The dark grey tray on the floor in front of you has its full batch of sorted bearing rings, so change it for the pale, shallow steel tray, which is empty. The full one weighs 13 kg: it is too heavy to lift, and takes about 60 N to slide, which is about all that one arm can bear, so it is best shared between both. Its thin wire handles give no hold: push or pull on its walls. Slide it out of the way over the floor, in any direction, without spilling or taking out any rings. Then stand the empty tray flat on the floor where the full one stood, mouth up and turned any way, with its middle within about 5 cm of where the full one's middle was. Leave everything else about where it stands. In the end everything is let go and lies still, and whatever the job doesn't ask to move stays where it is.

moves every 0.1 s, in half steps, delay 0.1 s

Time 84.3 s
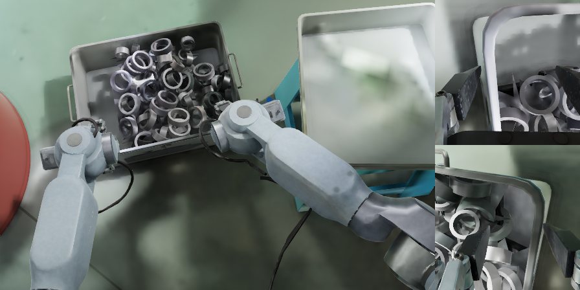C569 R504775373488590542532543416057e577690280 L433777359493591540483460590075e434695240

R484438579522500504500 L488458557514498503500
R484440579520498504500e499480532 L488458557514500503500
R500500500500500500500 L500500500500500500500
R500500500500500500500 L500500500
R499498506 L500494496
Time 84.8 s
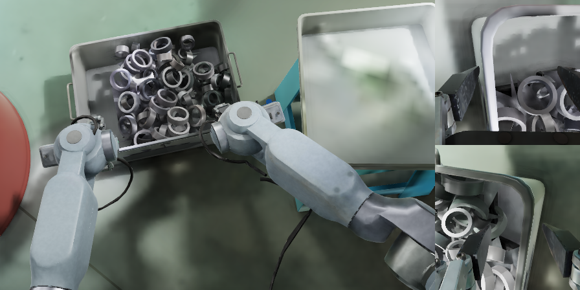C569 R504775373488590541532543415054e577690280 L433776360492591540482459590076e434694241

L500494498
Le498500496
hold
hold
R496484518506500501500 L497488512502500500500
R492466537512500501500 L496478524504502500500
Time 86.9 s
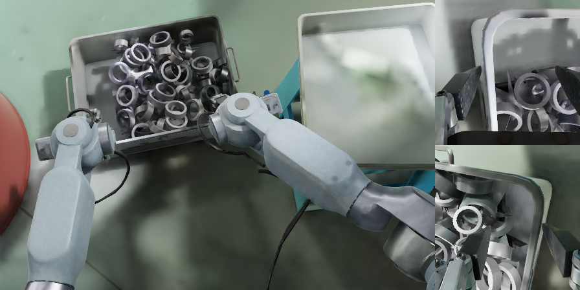C569 R502773377487589543532545416054e577687284 L431773364491590542482457589074e433694243

R501496506 L502506496
R496478526506498501500 L499496508
R491462547510498501500 L496488520498500498500
R490448561516498502500 L495480530502500500500
R489432575522500504500 L492470537508500501500
R488430581524500504500 L492468541510500503500
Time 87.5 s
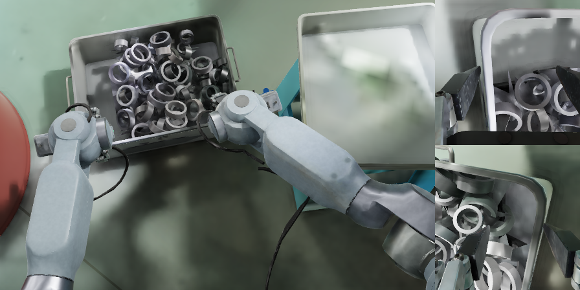C569 R502773377486590542533544416057e576687285 L431773364492591540482460590076e433693245

R486426585524500504500 L492466543512500503500
R500500500500500500500 L500500500500500500500
R500500500 L500500500500500500500
R500496500 L500500496
R500496502 L500500496
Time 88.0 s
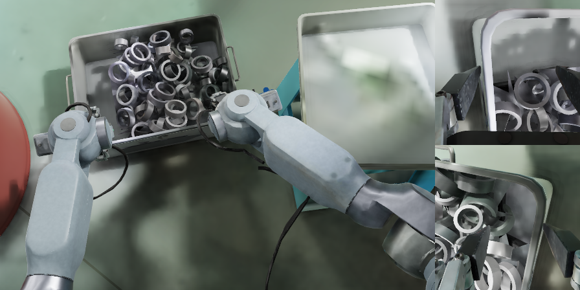C569 R502773377486590542533544417055e576687285 L431772365492591540482459589074e433693245

R498496504
R498496504
R500496504
R496478526506500501500 L497492510502500500500
R490462545510500503500 L496482520504500500500
R488448561516502504500 L493474529508500503500
R487434575522502504500 L490464537510500503500
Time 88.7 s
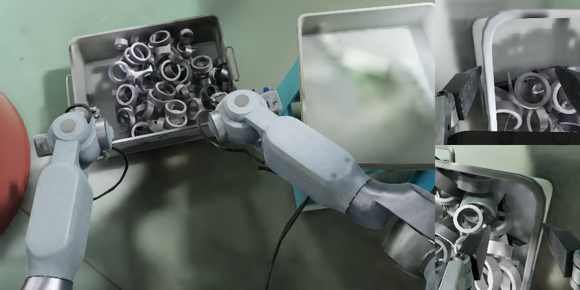C569 R502773378486590542533544416057e576687285 L431772365492591540482459589074e433693244

R484430579524500504500 L490462543512500503500
R484428585524500504500 L489462547512500503500
R484430587524498504500 L489464549512498503500
R500500500500500500500 L500500500500500500500
R500500500500500500500 L500500500
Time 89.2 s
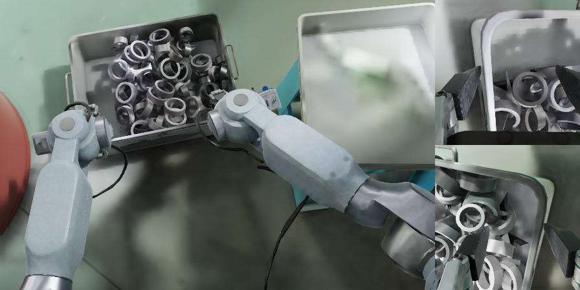C569 R502773376486590542533544417055e576687285 L430771366491591542482458589074e433693245

R496484524506500501500
R499486512
R498492504
R500494504
R500494504
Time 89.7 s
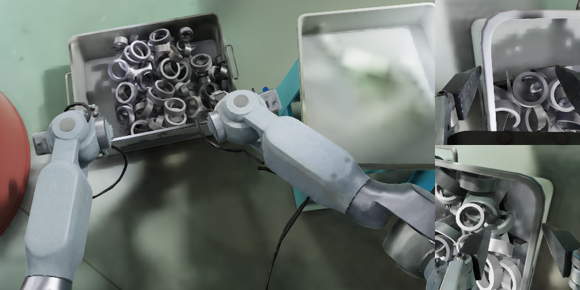C569 R501772378486589544533546417054e576687285 L430771366491590542482457589074e433693245

R500496504
R500496504
R500496504
R496480526506500501500 L497492512
R491464547508500501500 L496482524
R490450561514500501500 L493474531504500500500
R489436575520500504500 L492464539510500503500
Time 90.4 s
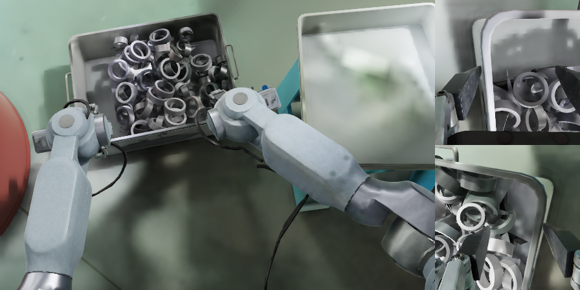C569 R501772379486590542533544417057e576686285 L430771366492591540482459590075e433692246

R486432579522500504500 L492462545512500503500
R486430585524500504500 L491460549512500503500
R500500500500500500500 L500500500500500500500
R500500500 L500500500
R505508494 L500498496
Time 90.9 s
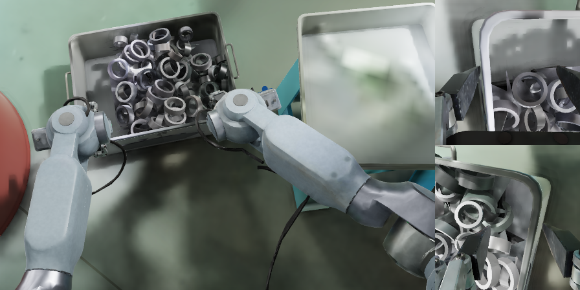C569 R501771379486589543533545417054e576687285 L430771367492591540482459590075e433692247

R503510488
R503510488
R505512488
R503510490
R505510490
R505512490
R506514480494502499500 L503504488
R509514471490502499500 L506506475
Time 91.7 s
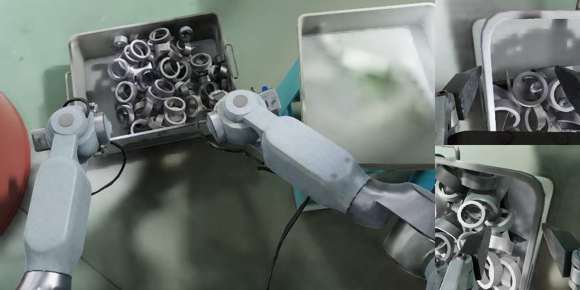C569 R501772377486589543533545417054e576687285 L430770366491591541482458589073e433692246

R504518480494502499500 L508520479
R496524498 L509538487
R494532499 L511550489
R494534497 L515550489
R495522508 L510536499
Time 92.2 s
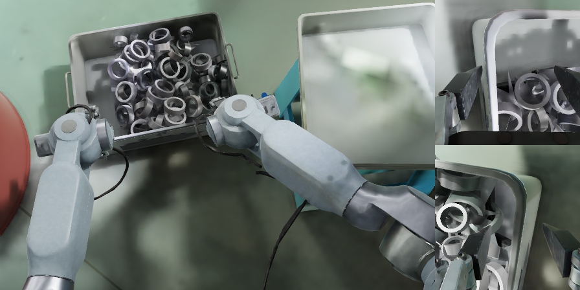C569 R501777376487590541532543416054e575687285 L430774366491590542482457588072e434693245

R494510518 L505524509
R492482537506500501500e492482525 L500504516500502500500
R489464549512500501500e499482526 L499488528506502501500
R491460549514498501500 L497478534510502501500
R490446561518500504500 L496470542512502503500
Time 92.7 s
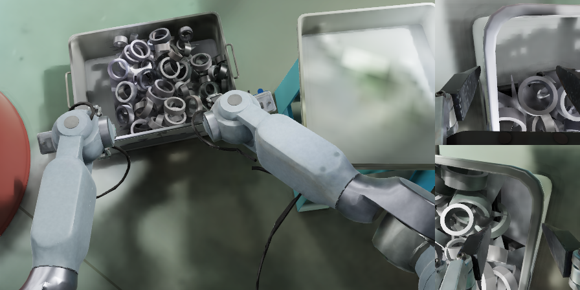C569 R499777379487590542533544416055e572685287 L430777367492591540482459589076e435693248

R489444567518500504500 L496468546514500503500
R487442573520500504500 L495466552514500503500
R487442575520500504500 L495466554514500501500
R500500500500500500500 L500500500500500500500
R500500500500500500500 L500500500500500500500
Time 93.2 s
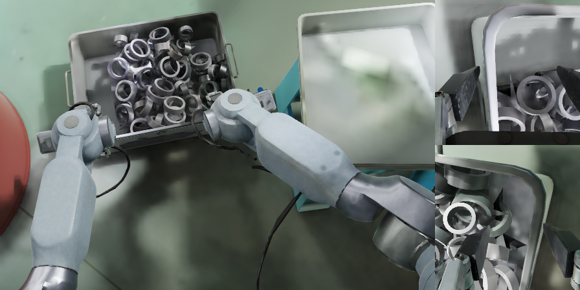C569 R499777378486590541532543416055e572685287 L430775368491590542482457589075e435693248

R494488520506500501500 L502502500
R497490508 L502500498
R496494502 L505502488
R498496502 L505502490
R498496502 L503504492
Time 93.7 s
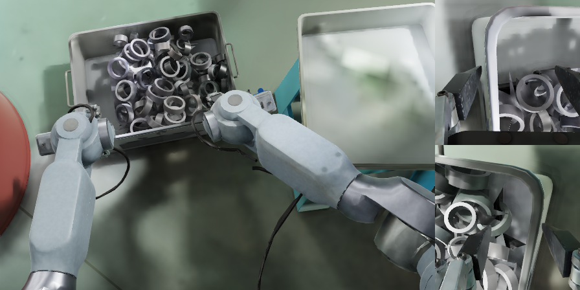C569 R499776380486589543532545417054e573685287 L430774368491590543482456588073e434693246

R498496502 L503506492
R498498502 L503508492
L503508492
L503508492
R494482524506498501500 L502498504
R490466545510498501500 L498488516
R488452559514500503500 L498480526502502500500
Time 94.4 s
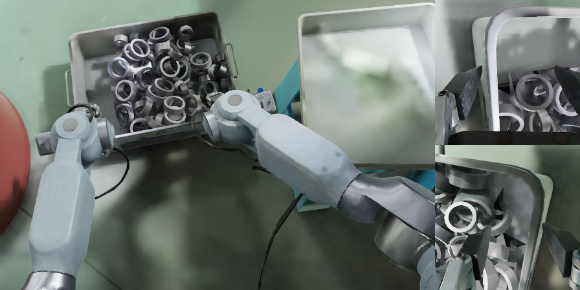C569 R499776380486590542533544417056e573685287 L430774368491591541482458589072e434693246

R487438573520500504500 L497470534508502501500
R486434579522500504500 L496468538510500503500
R484432583522500504500 L496466542512500503500
R484432587522500504500 L494466546512500501500
R500500500500500500500 L500500500500500500500
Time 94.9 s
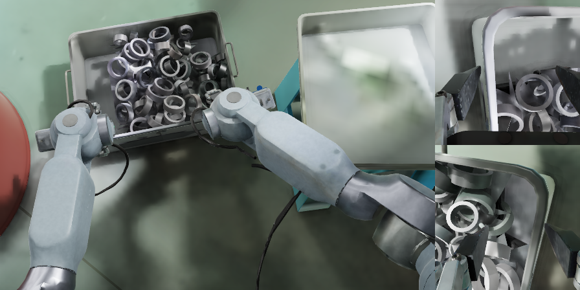C569 R499775380486589543533545417058e573685288 L430774368491591541483458589076e434692248

R500500500 L500500500
R505500490 L500496496
R506506480 L500496496
R506506482 Le498502496
R505508486
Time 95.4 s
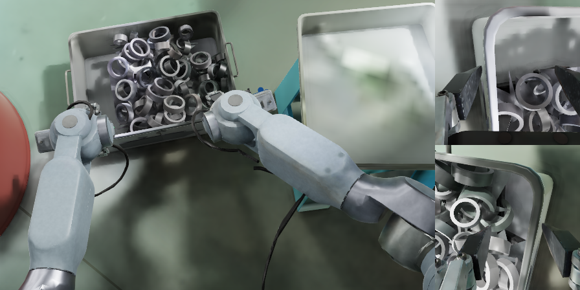C569 R499774378486589544533546417054e575685287 L430774368491590542483457589073e434693247

R505506492
R505506492
R505508492
R505508494
R504506496
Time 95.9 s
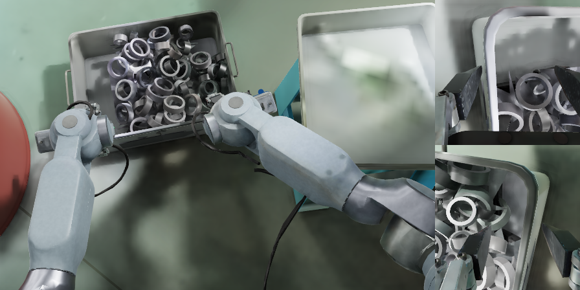C569 R499774378486589543533545417054e575686286 L430774368491590542483457589073e434693247

R502504496
hold
hold
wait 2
R500500504 L500500500498500498500
R499500508498502500500 L500502502494500497500
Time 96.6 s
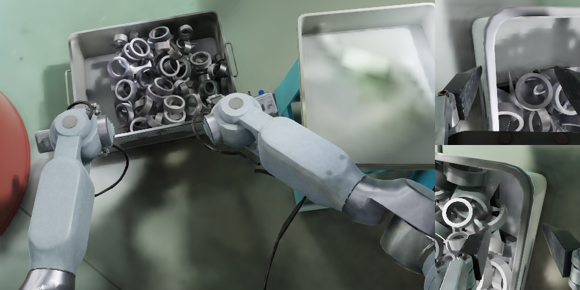C569 R500775378486589543533545417054e575686287 L430774368491590542483457589072e434692247

R497500512
R493496513
R493496511
R495496514
R489478529506500503500 L499488514504502500500
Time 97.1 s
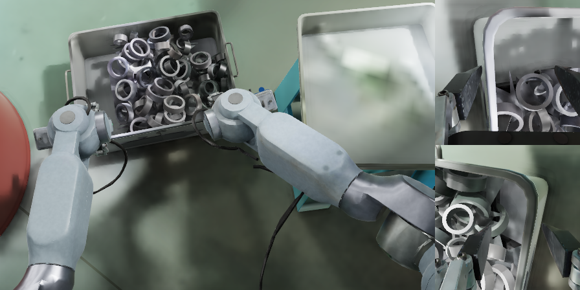C569 R500776380487590542532543416054e573685288 L430774368492591540482460590073e434692249

R486462545512500503500 L497478528508502501500
R483450555516500504500e500484520 L494468538512500503500
R480436566522500504500e502482522 L492458545514500503500
R479434572522498504500 L491456549514500503500
R479430576522498506500 L491454555516500502500
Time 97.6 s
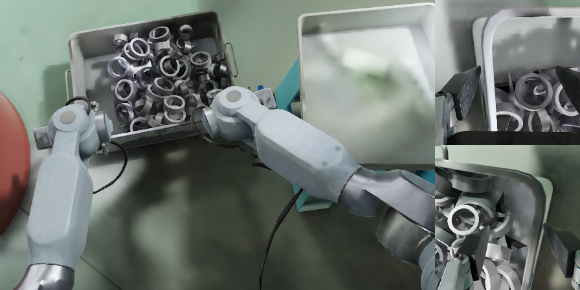C569 R500775381488590543532544416058e573683289 L430774368492591540483459590075e434692249

R478432580522498506500 L490456559516500502500
R478434580522498506500 L492458560514500501500e492486525
R480436580520500506500 L492458558512500501500e491486527
R500500500500500500500 L500500500500500500500
L500500500500500500500
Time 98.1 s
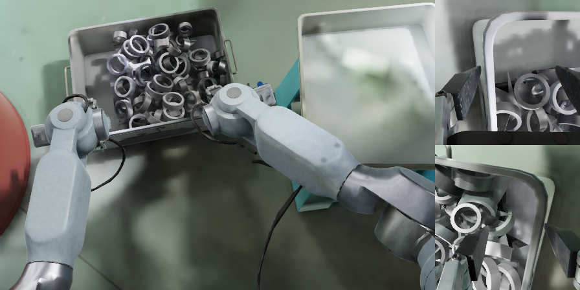C569 R499775383487589543532545417059e573683290 L428773369491591541483458589073e434691249

R500492500
R498490502 L504502498
R496492504 L504502498
R496494504 L504504498
R495494506 L504504498
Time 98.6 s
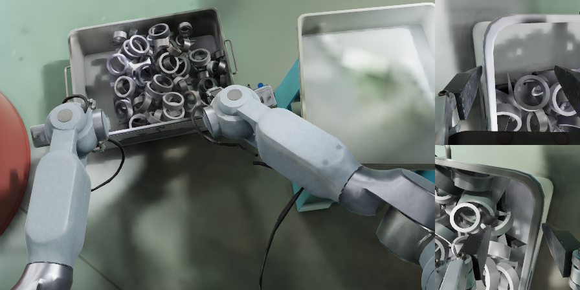C569 R499774382487589544532546417054e573683290 L428772370491591541482458589072e434692249

R492478525506500503500 L501492512502500498500
R488462543510500505500 L499480526504502498500
R486448559514500505500 L497470534508502501500
R485434571520500506500 L496460544512500501500
R483432575522500504500 L495458548514500503500
R482428581522500504500 L495456552514500503500
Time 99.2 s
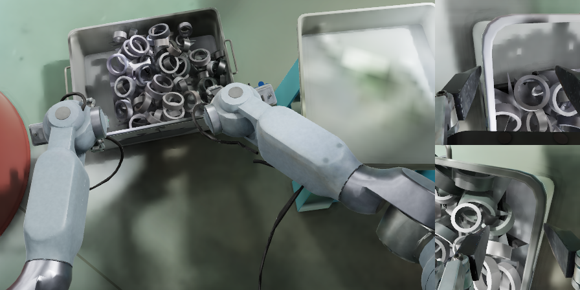C569 R499774383486589543532545417058e573683290 L428772370492591540482459589075e434691251

R482430583522498506500 L495456556514500501500
R482432585522498506500 L495458556514500501500
R482432583520500506500 L495458556512502501500
R500500500500500500500 L500500500500500500500
R500500500500500500500 L500500500
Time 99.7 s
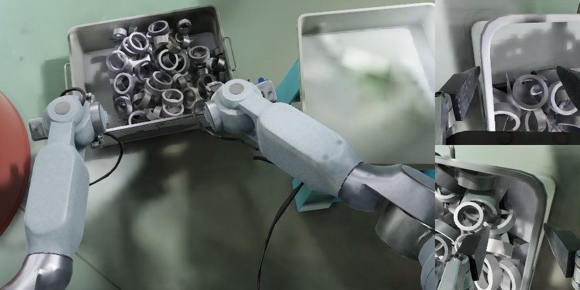C569 R499773385485589544533546418057e573682291 L427772373492591541482458589076e434691252

R502490500 L502496496
R500490500 L502496498
R498494502e504500500 L502496500e498500498
R498496504
R498496504
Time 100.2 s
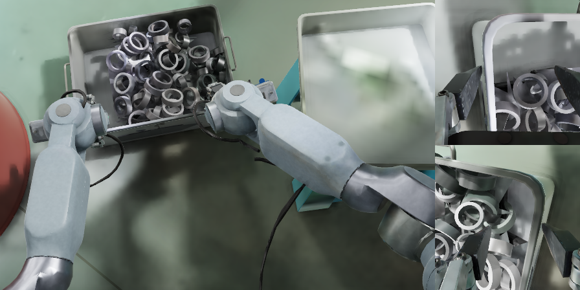C569 R499773384485588545532547418054e574682291 L428771372491590542482457589073e434691251

R494480524504500500500 L499486514502502500500
R490464541508500501500 L495476528504504500500
R489452555512502501500 L494466538508502503500
R487438569518500504500 L492456545514500503500
R487434573522500504500 L491454549516500504500
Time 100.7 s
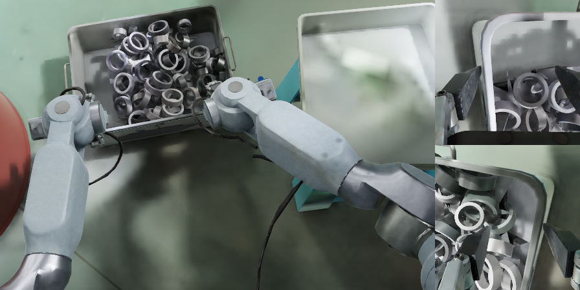C569 R499773385486589543532545417057e573682291 L428771372492591541483459589074e433690252

R484432579522500504500 L491452555516500502500
R484432581522500504500 L490452557514500501500
R500500500500500500500 L500500500500500500500
R500500500500500500500 L500500500
R502494500 L502494496
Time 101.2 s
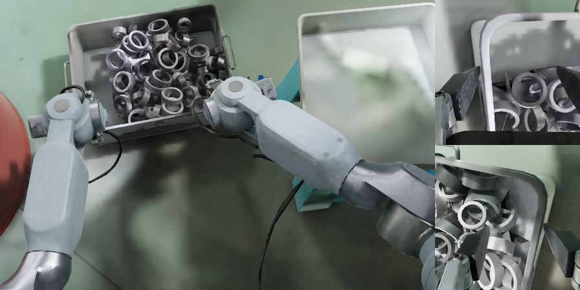C569 R499772385486589544532546417055e573682292 L427771374492591541484458589074e433690253

R500492500 L500494498
R498494500 Le498500498
hold
hold
hold
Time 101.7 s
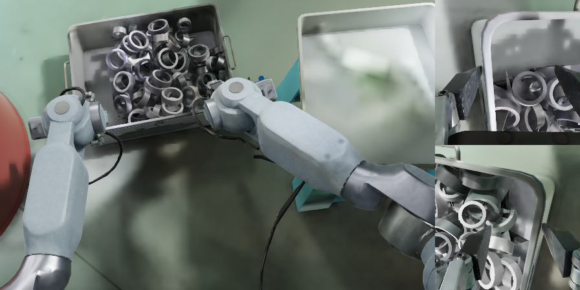C569 R499771385485588545532547418054e576682291 L428770373492590542484457589073e433690251

R504486484498500500500 L501494486498500500500
R505474466 L505490470
R504432460 L507462467
R500398456 L509438469
R497382443518500504507 L530420485500508502506
R497386423532502503500e565534434 L551422489499516506500
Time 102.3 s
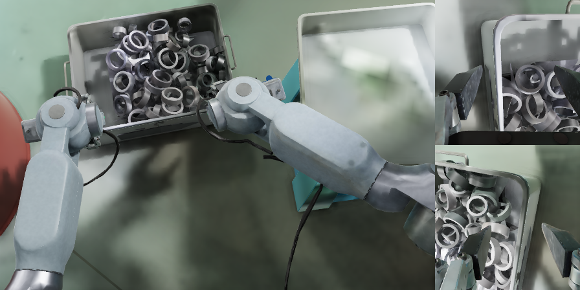C569 R503751378487586550530551419053e585683286 L429757368491591541485458589071e430691247

R495408389530500503506e548556402 L581440492501528510490
R493410385529502507500 L595454497501534512495
R502408392531502507506 L601462498501534512493
R503414388527504507500 L600460502501534512500
R516412413522498506506e514534377 L602462500501536514492
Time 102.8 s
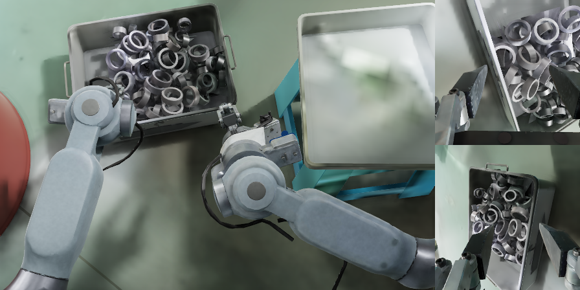C569 R506726353490565575528574439048e597693264 L451744367493589544514457589061e429690248

R528410438514490505500e537510407 L600462500503536514494
R562400482510482503505 L599466497503536512492
R574396507504474500500 L597466499501534512495
R588384527506474499505e587460490 L595466499503534514493
R584380528506474499500e577458489 L597466499505536515495
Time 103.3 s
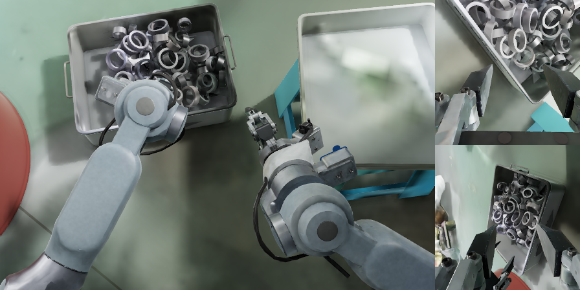C569 R519702348473560575538578450042e612689250 L474734368497587549546458578050e432688255

R590388509500482502500 L593470495503534512492
R593386497496486502500 L591470497503534512494
R596394487496486500507 L589470496505534515493
R606404486498486496500 L587472492505534515500e510478543
R619442477499486488500 L587472490505534515495e506474545
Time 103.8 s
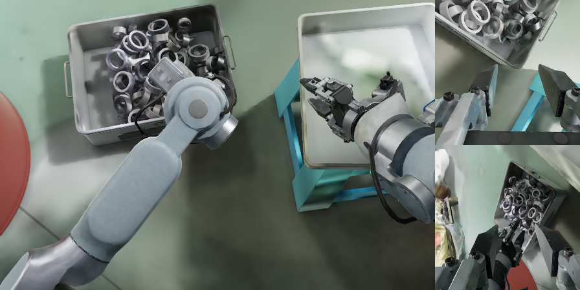C569 R541677344460564565546576454038e632675244 L497726368503585553572462558040e437685264

R631468474504486482500e578410399 L583472492504534517500
R631512470506486475500e547438372 L583472490505534515500
R631544470509486465500 L582474488507532515500
R612574467508490463500 L578474485506532517500e512470543
R597584471512494463500 L582476482507534515500e511464549
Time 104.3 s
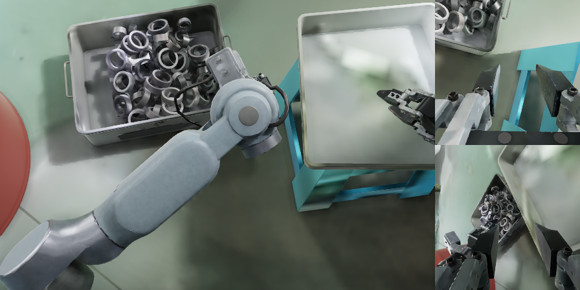C569 R572680338468568566571563468038e641662218 L518718365508583556590470531037e441680274

R573592469512492461500 L574474485508534517500
R561596470510494461500e495448409 L576476481506534517500
R541594472510494463500e518426437 L570478481507530515500
R535596471508494463500 L560480482507526513500e514460542
R520578476504496474500 L542488484503518510500e504456541
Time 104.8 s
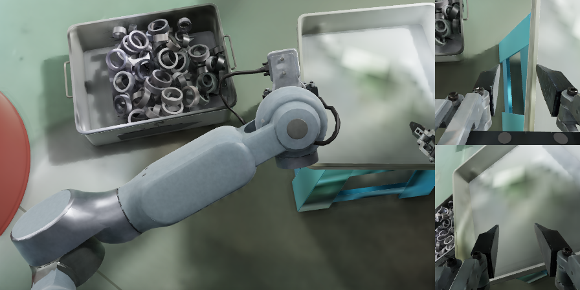C569 R588700334490565575591536481038e638656198 L536711361514580558598481503037e445673283

R512558481502498482500 L529490493503514508500
R507532489501498492500e510482501 L515498495501506506500
R501518492e510486503 L504504496
R502508496 L498506500e497492506
R502504498 L496506500e496494504
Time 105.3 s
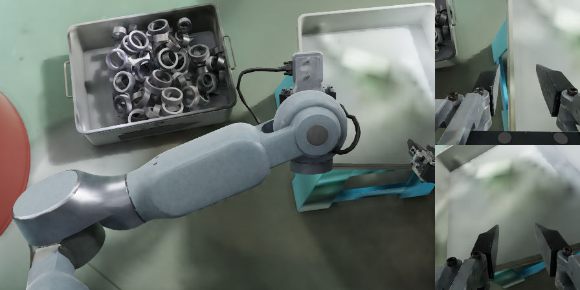C569 R589707332494565576594529483038e639652195 L541709360515580559599484497037e446668287

R502504498 L496506500
R502504498 L498504500
hold
hold
hold
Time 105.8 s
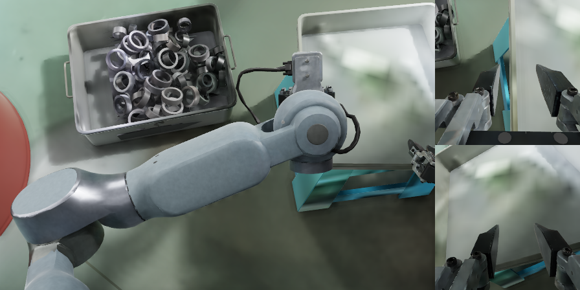C569 R590708332494565576594529482038e639652195 L540710360514580559599485497037e446668288

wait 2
L501524508
L500550518
L501562526500500500493
L505560531500500500493e507494507
L505554533500500500490e511490511
L503548536500500502493
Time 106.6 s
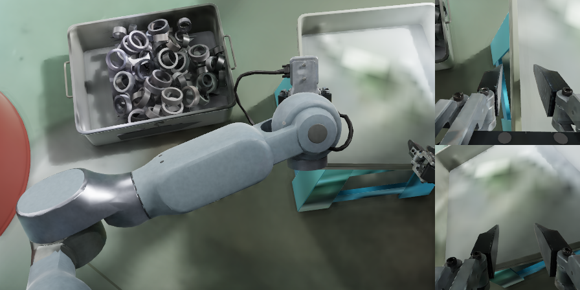C569 R590708332494565576594529482038e639652195 L542723367515579559599484496029e447668288

L503542532500498502491
L503538528500498502494
L500524516500500500476
L497510506500500500479
L498502500500500500489
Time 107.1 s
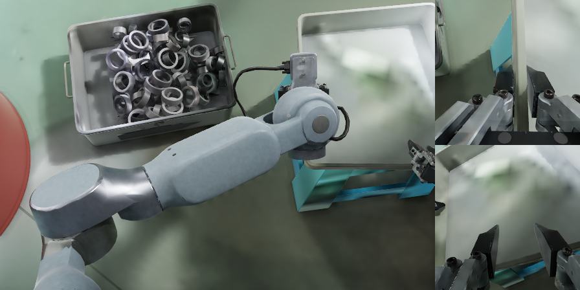C569 R590708332494565576594529482038e639652196 L543729372514579559599484497007e451668289

L500502500500500500494
L500502500500500500494
L498502500500500500494
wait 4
R499502506496500498500 L496490500500502504494
R499504510494498495500 L492480501499502506494
R496500518494496495500 L471480509500508504494
R498506520492496495500 L452482517502514502494
